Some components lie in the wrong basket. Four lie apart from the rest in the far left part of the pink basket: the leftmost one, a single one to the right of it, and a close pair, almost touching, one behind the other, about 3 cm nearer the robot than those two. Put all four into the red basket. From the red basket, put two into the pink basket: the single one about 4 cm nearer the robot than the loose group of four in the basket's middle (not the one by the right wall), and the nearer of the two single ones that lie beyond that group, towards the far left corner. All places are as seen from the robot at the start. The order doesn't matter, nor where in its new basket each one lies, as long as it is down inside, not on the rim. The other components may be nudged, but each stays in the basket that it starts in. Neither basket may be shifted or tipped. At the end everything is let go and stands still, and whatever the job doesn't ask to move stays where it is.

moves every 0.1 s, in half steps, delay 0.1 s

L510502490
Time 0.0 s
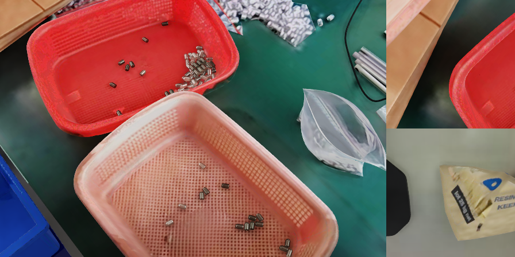C560 R562623219499600498561499421081e540589177 L431596382523596518596480481082e370566389

R503498503 L522502482
R503498503 L548508457500504500500
L569512435500506503500
L586518420501512506492e594488473
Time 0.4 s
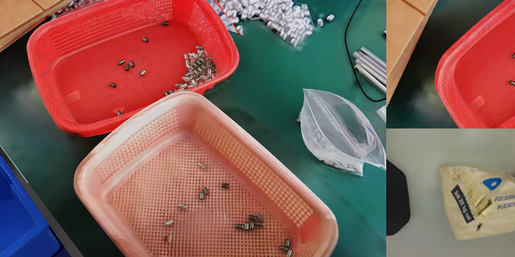C560 R562623219499600498561499421081e540589177 L437598376523596518596481481082e377567387

L595520412502518507492e600482466
L595522412501522508490
L592524412500522510492
L592528412501522511492
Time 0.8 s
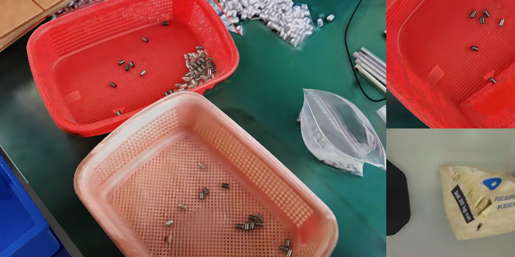C560 R562623219499600498561499421081e540589177 L456603359519597516594486470071e396565380

L594528414502524510494
L592530412502524510495
L591532414501522511500
L591536414502520510500
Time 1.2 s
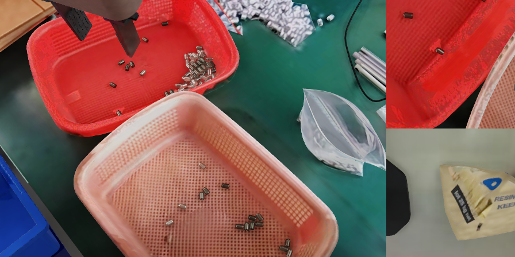C560 R562623219499600498561499421081e540589177 L474610341514598513589494454063e414563366

L591538414502518507500
L588538414502514507500
L584538416501510506500
L566528435500508503500
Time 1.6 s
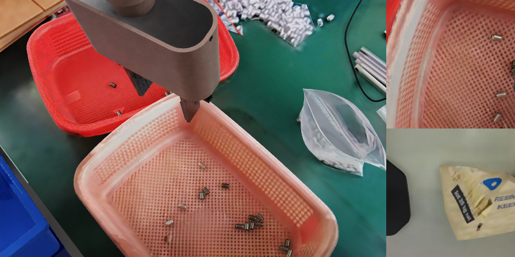C560 R562623219499600498561499421081e540589177 L494619322510599512582499443062e429560348

L547520455e528502430
L527510476e515506453
L514508483
L508502494
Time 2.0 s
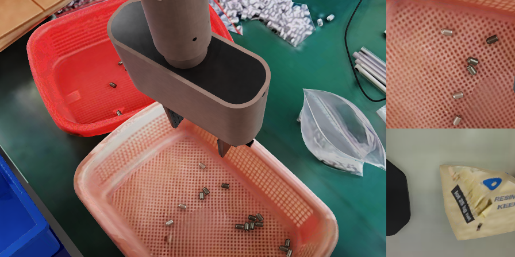C560 R562623219499600498561499421081e540589177 L501622316509599513582500442062e434560337

L504498501
L503496503
L503498503
hold
L502512504500504500495
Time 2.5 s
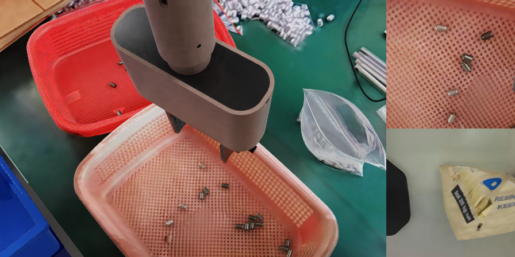C560 R562623219499600498561499421081e540589177 L501623315509599513582500442062e434560336

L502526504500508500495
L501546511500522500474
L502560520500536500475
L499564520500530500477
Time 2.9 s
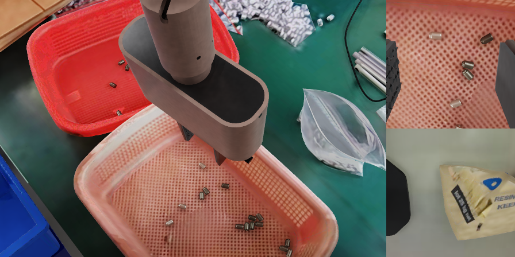C560 R562623219499600498561499421081e540589177 L502630317512599511570500429037e432565337

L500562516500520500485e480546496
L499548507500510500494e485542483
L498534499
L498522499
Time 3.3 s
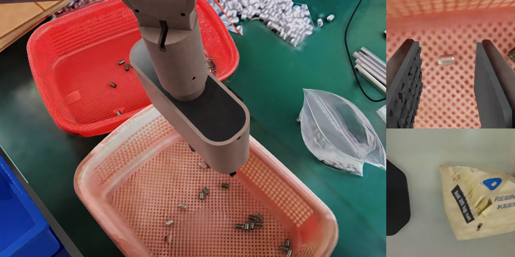C560 R562623219499600498561499421081e540589177 L502641318513599510563500423024e429571337

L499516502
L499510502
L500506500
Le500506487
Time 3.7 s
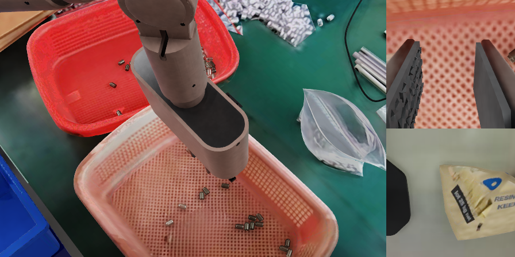C560 R562623219499600498561499421081e540589177 L502642318513599510563499423023e428573337

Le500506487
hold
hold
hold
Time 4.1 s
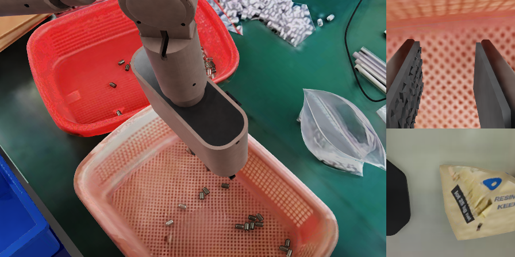C560 R562623219499600498561499421081e540589177 L502643319513599510564500423023e428574336

hold
L496492505500496500500
L492482509500492500500
L487484516500476500500
L482490522500458500500
L482498519502462501500
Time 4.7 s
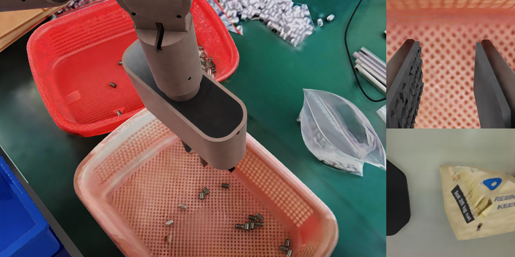C560 R562623219499600498561499421081e540589177 L499640321511599512576500435023e427574337

L485504516500470500500
L488506511500480500500
L490508510500490500500
L494510508
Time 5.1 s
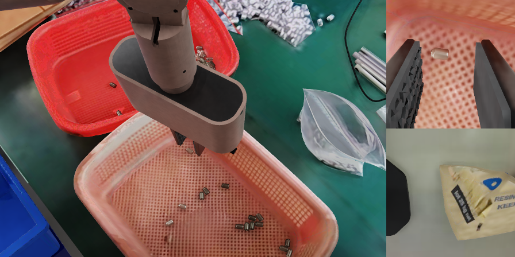C560 R562623219499600498561499421081e540589177 L497641324509599514585500448023e427575337

L495512506
L497508503
L499506502
hold
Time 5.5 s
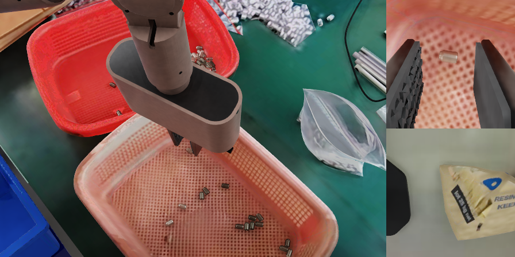C560 R562623219499600498561499421081e540589177 L496643324509599514586500448023e426576338

hold
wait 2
L502508501
L502518504
L500522503
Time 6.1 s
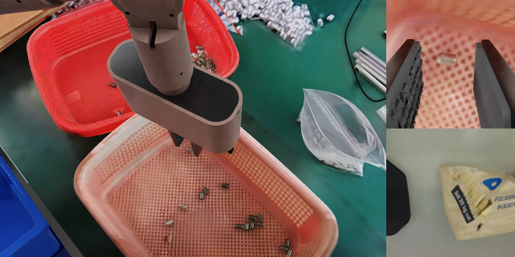C560 R562623219499600498561499421081e540589177 L497644325509599514586499449023e425577337

L500520500
L500516500
L500512500
L500508500
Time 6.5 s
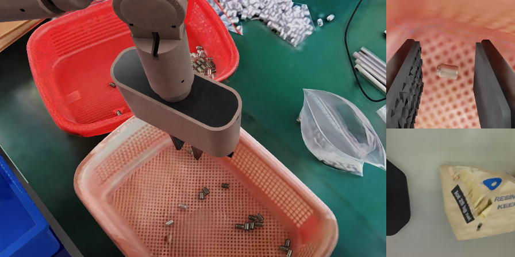C560 R562623219499600498561499421081e540589177 L497648325509599514586499449023e425578337

L500504500
L499502502500500500495
L500502500500500500495
L498500499500500500493
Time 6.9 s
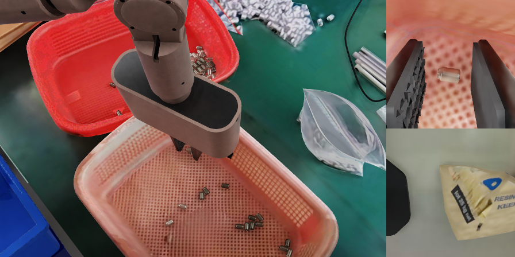C560 R562623219499600498561499421081e540589177 L497648325509599514586499449019e425578337

L498500499500500500493
L500500500500500500493
L500500500500500500494
L500500500500500500495
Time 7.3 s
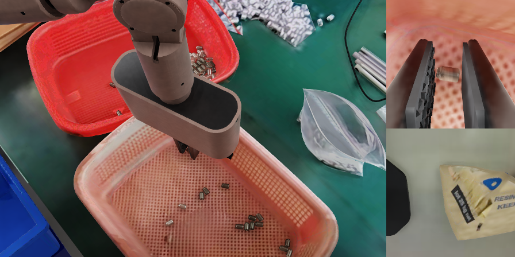C560 R562623219499600498561499421081e540589177 L497648325509599514586499449010e425579337

L500500500500500500495
L500500500500500500495
L500486500500500500495
L499472502500500500506
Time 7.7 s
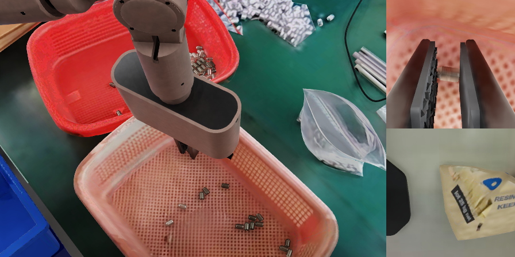C560 R562623219499600498561499421081e540589177 L496648325508599514586500449010e425578338

L494440508
L491412514
L478398536
L464396553
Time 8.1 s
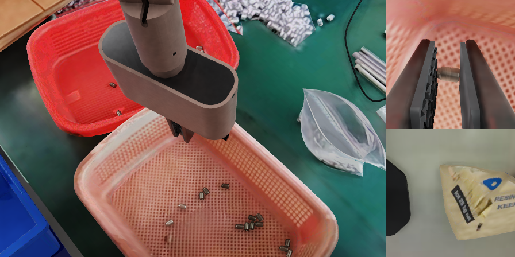C560 R562623219499600498561499421081e540589177 L493632328508599514585500448010e424574343

L446440579
L433484595
L436546588
L448586566
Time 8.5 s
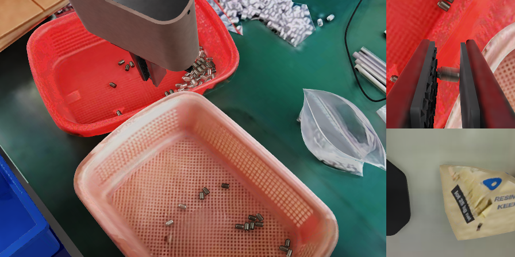C560 R562623219499600498561499421081e540589177 L482627345509599514586499449010e417575355

L467586537
L482568519
L492544506
L496528502
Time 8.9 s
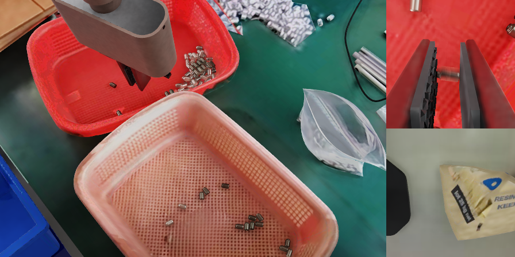C560 R562623219499600498561499421081e540589177 L478641350509599514586499449010e408582359

L499520502
L499514502
L499508502499500502514
L500506500500500500513
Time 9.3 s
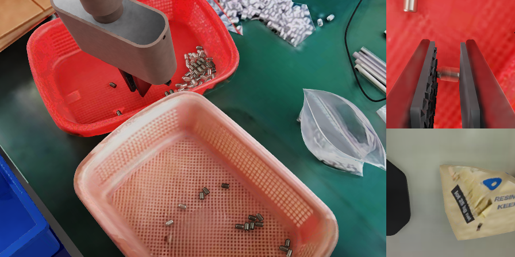C560 R562623219499600498561499421081e540589177 L478644350509599514586499449017e407584358

L500504500500500500505
hold
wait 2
L497484500
L496468502
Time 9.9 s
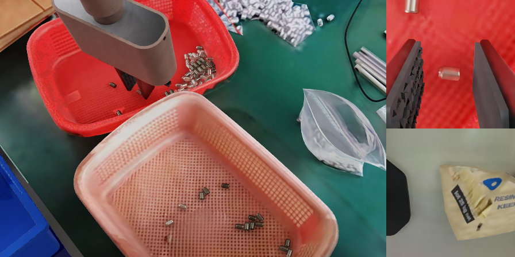C560 R562623219499600498561499421081e540589177 L477644350508599514586500449022e406584359

L474464510
L454466519
L456486519
L470506512
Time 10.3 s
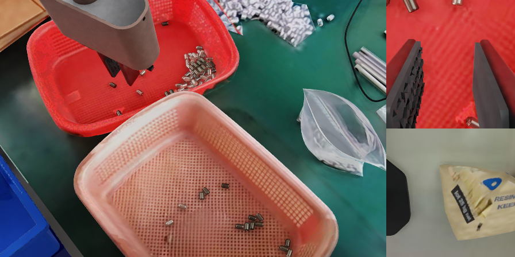C560 R562623219499600498561499421081e540589177 L470638353508599514586500448022e404583362

L482512506
L489512504
L496508502
L499506502
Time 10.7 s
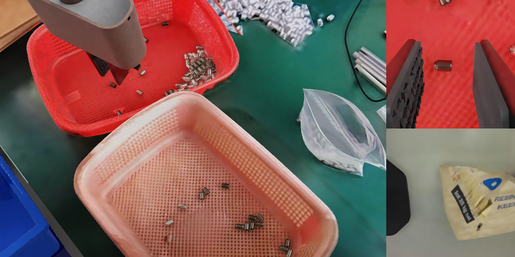C560 R562623219499600498561499421081e540589177 L468640354508599514586500449022e401585364

hold
hold
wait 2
L499510502
L496518505
